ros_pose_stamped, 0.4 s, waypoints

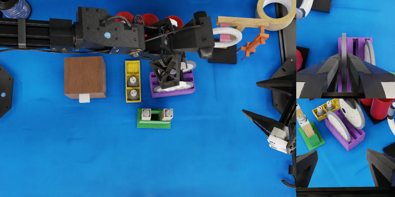R -55 -215 245, 43 70 -57, 85 -52 0, 60. L 52 -92 146, 6 -57 -82, -99 -11 0, 5. Camera -145 21 757, 17 -4 -98, -1 -100 4
right_pose: {position: {x: -0.0552, y: -0.2148, z: 0.2446}, orientation: {x: -0.775, y: -0.433, z: -0.402, w: 0.226}}
right_gripper: {position: 0.0603}
left_pose: {position: {x: 0.0520, y: -0.0919, z: 0.1465}, orientation: {x: 0.710, y: -0.636, z: 0.226, w: 0.202}}
left_gripper: {position: 0.0051}

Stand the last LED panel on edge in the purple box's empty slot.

right_pose: {position: {x: -0.0555, y: -0.2143, z: 0.2442}, orientation: {x: -0.774, y: -0.432, z: -0.403, w: 0.228}}
right_gripper: {position: 0.0613}
left_pose: {position: {x: 0.0530, y: -0.0922, z: 0.1412}, orientation: {x: 0.710, y: -0.635, z: 0.224, w: 0.205}}
left_gripper: {position: 0.0000}
